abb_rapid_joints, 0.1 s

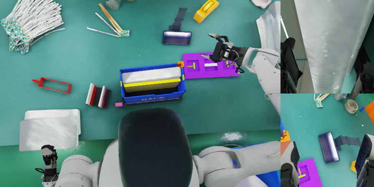R joints -118 18 112 -93 -37 -40 -23, 494 -285 343, 49 78 -38, 85 -34 40, 84. L joints -46 86 50 -76 130 44 64, 93 488 69, 100 1 -3, -3 0 -100, 78. Camera 147 17 1279, 16 -1 -99, -6 -100 0
T_ROB_R: MoveAbsJ [-117.9,18.4,112.3,-92.8,-36.8,-39.7,-22.8], vmax, fine, tool0;
T_ROB_R: g_MoveTo 84.5;
T_ROB_L: MoveAbsJ [-45.6,86.4,50.1,-76.4,129.8,43.8,64.5], vmax, fine, tool0;
T_ROB_L: g_MoveTo 78.2;

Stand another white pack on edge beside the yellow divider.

T_ROB_R: g_MoveTo 83.8;
T_ROB_L: MoveAbsJ [-46.9,86.6,49.7,-76.5,130.3,43.4,64.4], vmax, fine, tool0;
T_ROB_L: g_MoveTo 76.9;
